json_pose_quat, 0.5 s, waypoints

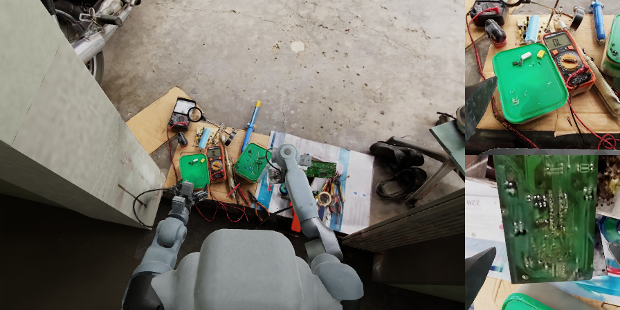R 532 -211 101, 20 -16 -97, -97 10 -22, 101. L 416 202 217, 80 -14 -59, -17 -98 0, 101. Camera 31 17 1516, 36 2 -93, 3 -100 -1
{"right": {"position": [0.532, -0.211, 0.101], "rotation": [0.024, -0.657, 0.743, -0.128], "gripper": 0.101}, "left": {"position": [0.416, 0.202, 0.217], "rotation": [0.041, 0.888, -0.076, 0.452], "gripper": 0.101}}

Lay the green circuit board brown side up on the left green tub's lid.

{"right": {"position": [0.534, -0.216, 0.101], "rotation": [0.020, -0.658, 0.741, -0.131], "gripper": 0.034}, "left": {"position": [0.417, 0.201, 0.218], "rotation": [0.042, 0.887, -0.076, 0.454]}}
